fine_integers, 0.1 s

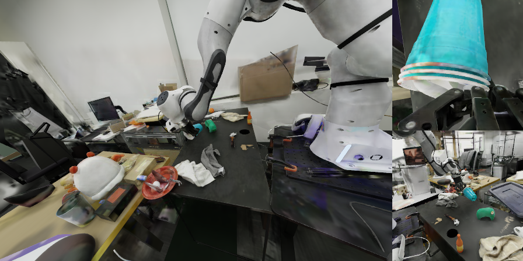R 624 51 111, 9 -51 -85, -99 -2 -10, 8. Camera 227 539 463, 54 -70 -46, -84 -50 -22
62450,5129,11115,19415,-19617,6440,763

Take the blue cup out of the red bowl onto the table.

62159,1073,7813,20599,-17936,6618,0
